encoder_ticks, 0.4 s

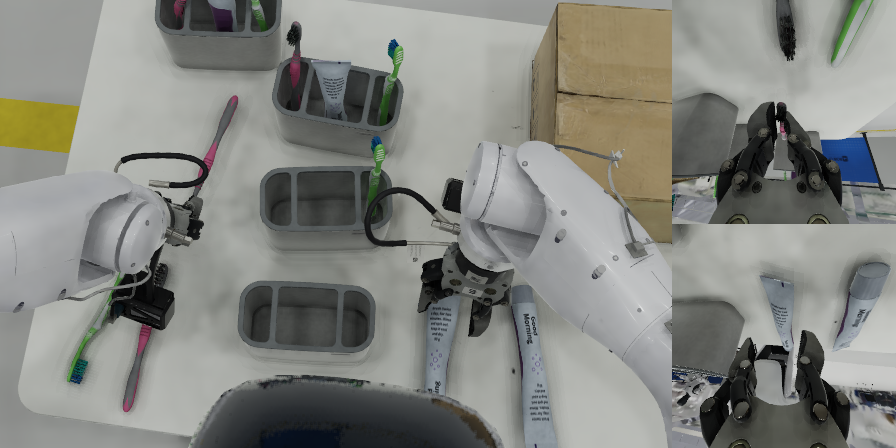R joints -20 -66 8 -66 0 45 82, 386 -109 76, -33 13 -94, -12 -99 -9, 54. L joints -1 -53 39 -83 154 -20 18, 473 217 47, 32 -13 -94, 24 97 -5, 9. Camera 143 -5 1283, 27 3 -96, 11 -99 0
1818,1302,2134,1298,2044,2564,2980,54,2033,1441,2488,1105,3804,1822,2258,9

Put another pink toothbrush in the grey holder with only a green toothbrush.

1818,1302,2134,1298,2044,2564,2980,54,1957,1552,2392,988,3617,1710,2299,0
